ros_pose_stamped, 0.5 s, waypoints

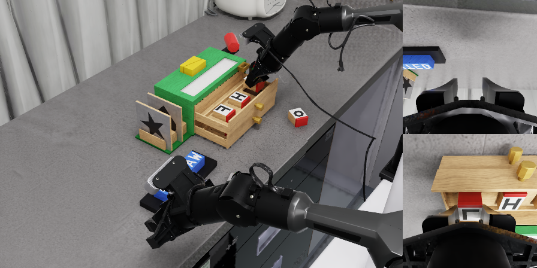R 399 -187 97, 51 3 -86, -5 100 0, 33. L 256 325 117, 74 6 -67, -8 100 0, 40. Camera -188 752 806, 49 -60 -63, -78 -63 0
right_pose: {position: {x: 0.3988, y: -0.1867, z: 0.0973}, orientation: {x: -0.023, y: 0.964, z: 0.009, w: 0.264}}
right_gripper: {position: 0.0335}
left_pose: {position: {x: 0.2558, y: 0.3247, z: 0.1166}, orientation: {x: -0.036, y: 0.912, z: 0.015, w: 0.409}}
left_gripper: {position: 0.0397}

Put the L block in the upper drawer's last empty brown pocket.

right_pose: {position: {x: 0.3994, y: -0.1870, z: 0.0881}, orientation: {x: -0.023, y: 0.965, z: 0.009, w: 0.259}}
right_gripper: {position: 0.0000}
left_pose: {position: {x: 0.2558, y: 0.3247, z: 0.1166}, orientation: {x: -0.035, y: 0.912, z: 0.015, w: 0.409}}
left_gripper: {position: 0.0405}
